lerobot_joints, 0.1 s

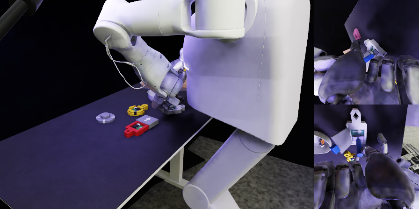R joints 125 -11 -75 121 -65 -39 -30, 353 -85 100, 3 7 -100, -95 -30 -4, 17, tips -42 -85 195, -39 -108 194, -21 -78 100, -1 -80 94, 19 -82 88. L joints 92 -18 -47 106 -20 -41 -16, 313 -68 49, -23 -72 -66, 85 19 -50, 83, tips -44 57 202, -44 155 201, -12 79 104, 7 80 96, 27 83 87. Camera -261 777 498, 57 -72 -40, -78 -62 0
{"right_j1.pos": 125.3, "right_j2.pos": -11.3, "right_j3.pos": -75.5, "right_j4.pos": 121.0, "right_j5.pos": -64.9, "right_j6.pos": -39.0, "right_j7.pos": -30.1, "right_grip.pos": 18, "right_thumb_x.pos": -42.4, "right_thumb_y.pos": -85.2, "right_thumb_z.pos": 194.9, "right_index_x.pos": -39.4, "right_index_y.pos": -107.6, "right_index_z.pos": 194.4, "right_middle_x.pos": -21.1, "right_middle_y.pos": -77.6, "right_middle_z.pos": 99.6, "right_ring_x.pos": -0.9, "right_ring_y.pos": -80.1, "right_ring_z.pos": 93.9, "right_little_x.pos": 19.0, "right_little_y.pos": -82.5, "right_little_z.pos": 87.8, "left_j1.pos": 92.3, "left_j2.pos": -17.8, "left_j3.pos": -47.1, "left_j4.pos": 105.5, "left_j5.pos": -19.9, "left_j6.pos": -41.5, "left_j7.pos": -16.0, "left_grip.pos": 88, "left_thumb_x.pos": -43.9, "left_thumb_y.pos": 57.1, "left_thumb_z.pos": 202.1, "left_index_x.pos": -43.7, "left_index_y.pos": 155.1, "left_index_z.pos": 200.9, "left_middle_x.pos": -12.2, "left_middle_y.pos": 78.6, "left_middle_z.pos": 103.9, "left_ring_x.pos": 7.2, "left_ring_y.pos": 80.4, "left_ring_z.pos": 95.7, "left_little_x.pos": 27.0, "left_little_y.pos": 82.5, "left_little_z.pos": 87.3}

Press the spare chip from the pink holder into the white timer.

{"right_j1.pos": 125.6, "right_j2.pos": -11.8, "right_j3.pos": -75.3, "right_j4.pos": 120.9, "right_j5.pos": -64.2, "right_j6.pos": -38.1, "right_j7.pos": -29.0, "right_grip.pos": 0, "right_thumb_x.pos": -42.7, "right_thumb_y.pos": -84.6, "right_thumb_z.pos": 195.2, "right_index_x.pos": -39.4, "right_index_y.pos": -107.5, "right_index_z.pos": 194.4, "right_middle_x.pos": -21.2, "right_middle_y.pos": -77.7, "right_middle_z.pos": 99.4, "right_ring_x.pos": -0.9, "right_ring_y.pos": -80.1, "right_ring_z.pos": 93.9, "right_little_x.pos": 18.9, "right_little_y.pos": -82.6, "right_little_z.pos": 87.7, "left_j1.pos": 92.2, "left_j2.pos": -17.8, "left_j3.pos": -47.2, "left_j4.pos": 105.5, "left_j5.pos": -19.5, "left_j6.pos": -41.2, "left_j7.pos": -16.5, "left_grip.pos": 90, "left_thumb_x.pos": -43.8, "left_thumb_y.pos": 57.5, "left_thumb_z.pos": 202.2, "left_index_x.pos": -43.4, "left_index_y.pos": 154.4, "left_index_z.pos": 201.0, "left_middle_x.pos": -12.2, "left_middle_y.pos": 78.6, "left_middle_z.pos": 103.9, "left_ring_x.pos": 7.2, "left_ring_y.pos": 80.4, "left_ring_z.pos": 95.7, "left_little_x.pos": 27.1, "left_little_y.pos": 82.5, "left_little_z.pos": 87.4}
